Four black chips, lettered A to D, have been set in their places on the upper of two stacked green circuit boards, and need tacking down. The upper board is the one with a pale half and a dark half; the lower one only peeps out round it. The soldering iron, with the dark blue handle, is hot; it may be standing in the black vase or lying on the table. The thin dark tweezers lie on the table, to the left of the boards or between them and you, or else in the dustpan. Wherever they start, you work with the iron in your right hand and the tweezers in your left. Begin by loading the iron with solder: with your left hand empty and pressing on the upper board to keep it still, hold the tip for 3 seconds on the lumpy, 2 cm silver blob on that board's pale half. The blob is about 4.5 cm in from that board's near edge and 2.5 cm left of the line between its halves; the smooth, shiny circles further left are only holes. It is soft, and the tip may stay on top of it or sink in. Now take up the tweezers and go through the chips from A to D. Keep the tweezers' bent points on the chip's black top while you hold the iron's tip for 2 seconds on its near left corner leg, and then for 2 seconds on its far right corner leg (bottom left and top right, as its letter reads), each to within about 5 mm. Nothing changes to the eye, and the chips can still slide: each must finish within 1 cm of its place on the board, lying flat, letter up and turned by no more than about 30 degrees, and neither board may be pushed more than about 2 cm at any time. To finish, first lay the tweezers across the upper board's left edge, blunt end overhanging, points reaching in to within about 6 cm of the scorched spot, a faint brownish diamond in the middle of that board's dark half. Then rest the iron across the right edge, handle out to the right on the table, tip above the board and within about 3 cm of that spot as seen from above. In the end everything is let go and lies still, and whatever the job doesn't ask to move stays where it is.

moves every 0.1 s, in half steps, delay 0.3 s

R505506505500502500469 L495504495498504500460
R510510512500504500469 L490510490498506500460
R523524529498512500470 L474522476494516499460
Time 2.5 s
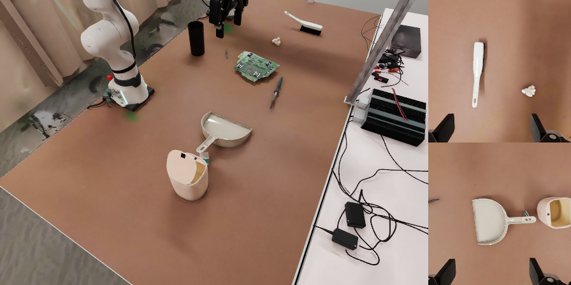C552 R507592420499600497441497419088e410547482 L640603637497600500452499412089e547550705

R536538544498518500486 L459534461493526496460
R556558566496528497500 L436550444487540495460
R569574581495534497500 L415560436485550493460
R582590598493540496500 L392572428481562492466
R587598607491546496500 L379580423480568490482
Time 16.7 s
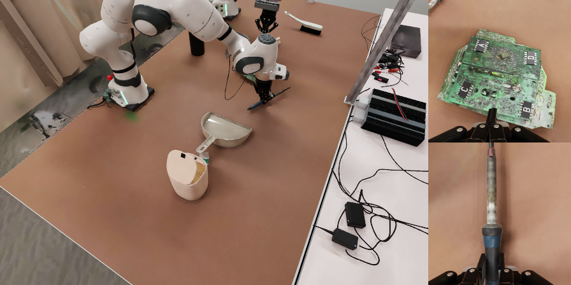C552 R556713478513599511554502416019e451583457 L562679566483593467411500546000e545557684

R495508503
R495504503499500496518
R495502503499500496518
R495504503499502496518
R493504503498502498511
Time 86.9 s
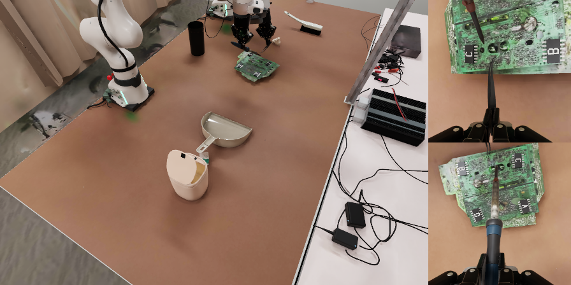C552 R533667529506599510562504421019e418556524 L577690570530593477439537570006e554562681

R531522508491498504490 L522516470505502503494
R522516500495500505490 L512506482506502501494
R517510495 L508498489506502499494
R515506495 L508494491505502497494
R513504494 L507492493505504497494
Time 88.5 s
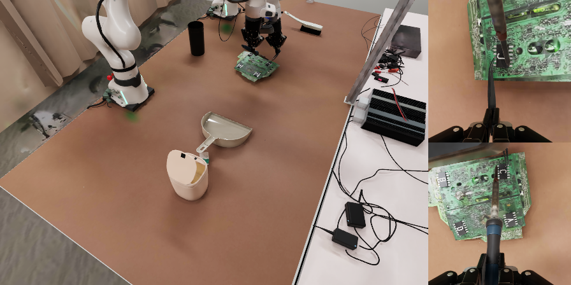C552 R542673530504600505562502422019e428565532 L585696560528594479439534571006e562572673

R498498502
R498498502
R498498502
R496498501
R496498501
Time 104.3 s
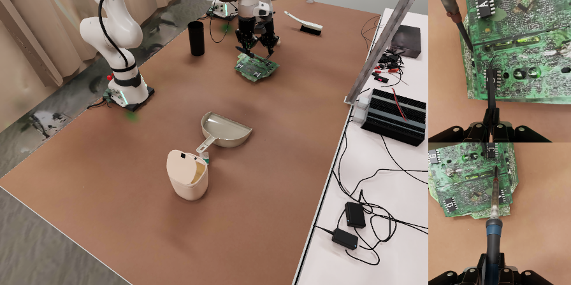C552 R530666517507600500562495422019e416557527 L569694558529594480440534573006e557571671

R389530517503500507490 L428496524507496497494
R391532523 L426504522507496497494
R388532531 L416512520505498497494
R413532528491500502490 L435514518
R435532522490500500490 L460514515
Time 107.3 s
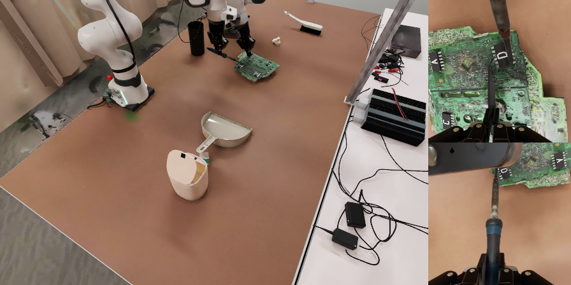C552 R501676530504600506562502422019e396550522 L545699560532593484441533573006e548570666

hold
R500498498 L497504504
L497506505
R500500498 L495510505
R500502500 L495512507
R500506500 L495512505
R500510500 L495512503
R500512500 L496512501
R498514500 L496512501
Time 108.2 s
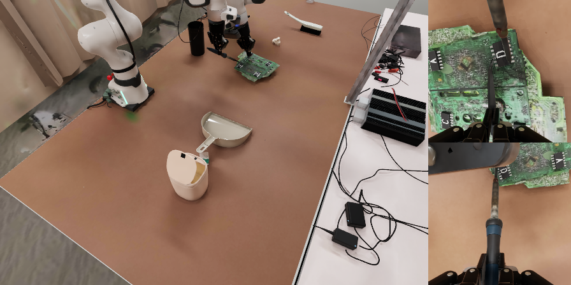C552 R501676530504600506562502422019e396550522 L545699561532593484441533574006e547570666

R498514500 L496510499
R496514499 L496510499
R498514498 L496510497
R498514498 L496510497
R498516500 L495510497
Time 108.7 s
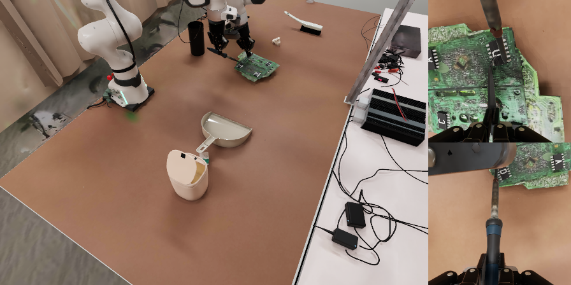C552 R501676530505600505562501422019e396550522 L545700562532593485441533574006e547570666

R498514500 L495508497
R498512502 L496508497
R499508504 L498506498
R499506504 L499506496
R501506506 L499504496
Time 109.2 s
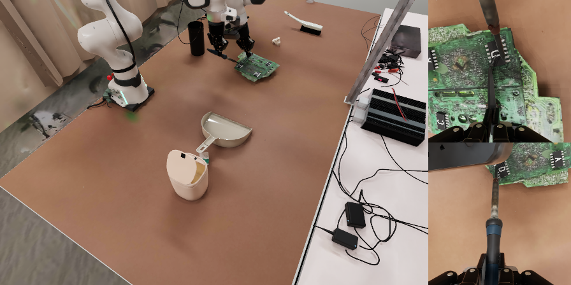C552 R501677530505600504562500422019e396550522 L545701562533593484441533573006e547570666

R501506506 L498504498
R501504506 L499504496
R499502506 L499502496
R499502504 L501502496
hold
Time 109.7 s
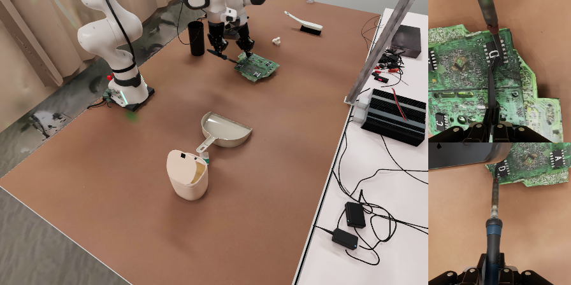C552 R501678530505600504562500422019e397550522 L545701562532593484441533574006e547570666

hold
hold
hold
hold
hold
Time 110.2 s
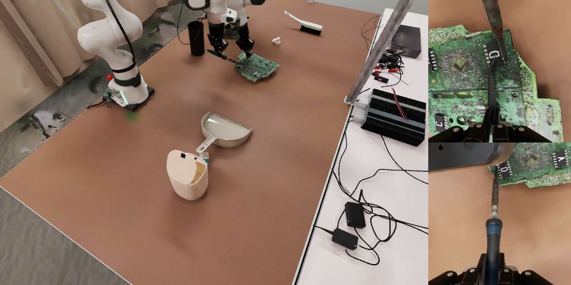C552 R501678530504600505562501422019e398550521 L545701562532593484441533573006e547571666

L500502500
hold
L500504502
L500504502
L502504502
L502504502
L502504502
L502504502
L501504504
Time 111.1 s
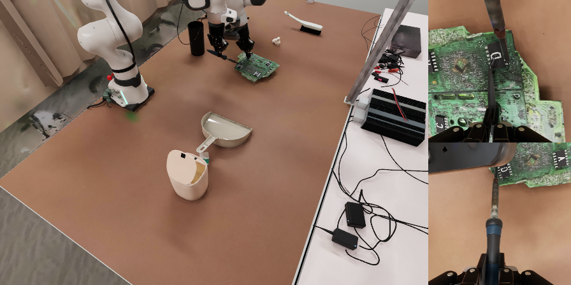C552 R501678530504600505562501422019e397550521 L545702561532593483441533574006e548571665

L501504504
L501502504
L502502502
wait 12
R500492500
R500484500
R498476500
R496468501
R493466495
R492468488
R495474473
R500482461
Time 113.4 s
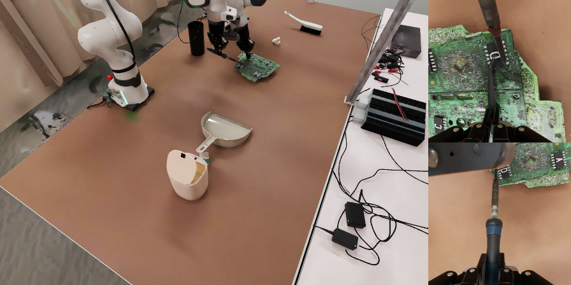C552 R500675530504600505562501422019e395550521 L545702561532593484441533574006e548571665

R506498458
R510514459
R508524471
R507530477
R504534489504496503490
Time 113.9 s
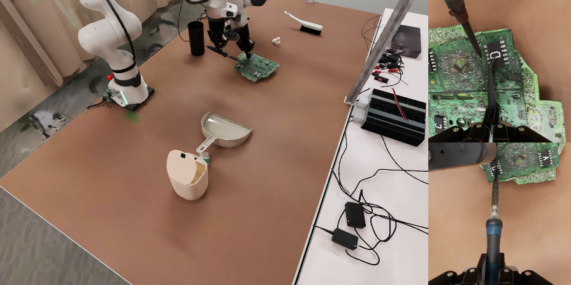C552 R502671524505600503561499421019e393550522 L545702561532593484441533573006e548571665

R503534496505496503490
R504532503506496501490
R504530503506496501490
R504526503506496501490
R504524501506496501490
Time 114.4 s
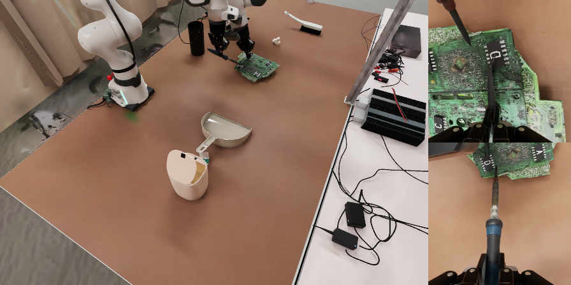C552 R502673521504600503561499421019e394550522 L545702561532593484441533573006e548571665

R504522501506496501490
R504522501506498501490
R504520503506498501490
R504520503
R504518503
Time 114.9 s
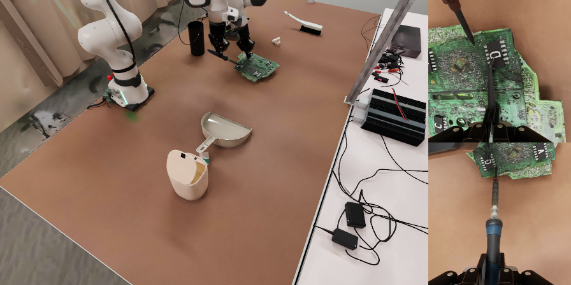C552 R502673521504600503561500421019e396550521 L545702561532593484441533573006e548571665

R502512502
R502506502
hold
hold
hold
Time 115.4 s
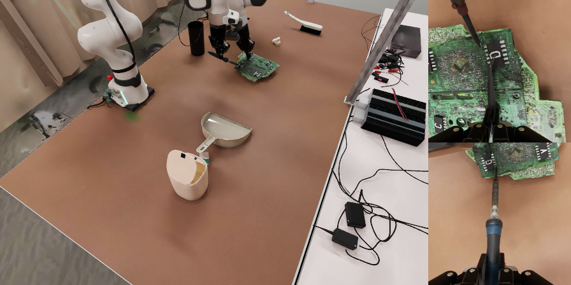C552 R502676521504600506562502421019e398549519 L545702561532593484441533573006e548571665

hold
R500496498
R500496498
R500496498
R500496498
R500496498
R500496498
R501498496
R501500496
R501504496
R501508496
R498510498
R496512497
R497512495
R495512495
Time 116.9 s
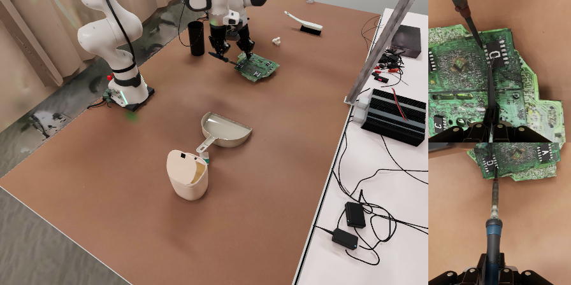C552 R502676522504600505563502422019e399549518 L545702561532593484441533574006e548571665

R495512495
R495512495
R495514495
R495516495
R495514497
R498512500
R499508504
